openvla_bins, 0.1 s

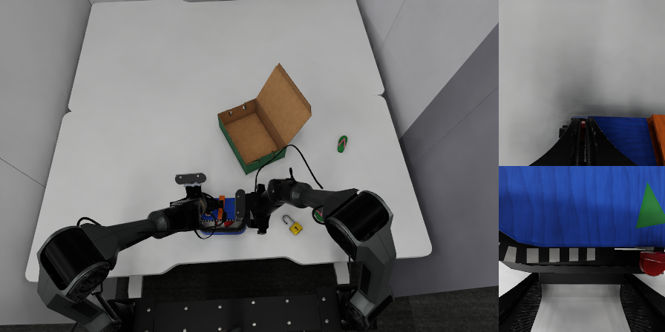R 8 152 953, -34 42 84, -1 -90 44, 58. L -144 103 925, -1 -4 100, 100 -2 1, 3. Camera 939, -1 -44 -90

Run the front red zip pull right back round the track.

128 128 128 129 127 127 141 130 128 128 128 130 130 3
